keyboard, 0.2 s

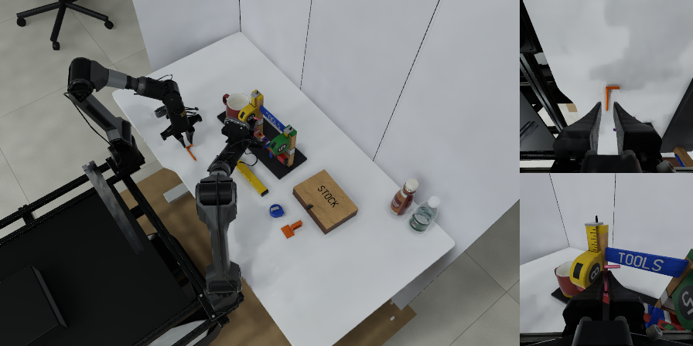R -17 1141 889, 43 14 89, 90 -1 -43, 4. L -246 1236 885, 10 99 -14, 82 -1 57, 19. Camera 1291, 0 85 52, 100 0 0

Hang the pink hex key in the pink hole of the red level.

R> f4 x4 L> x1
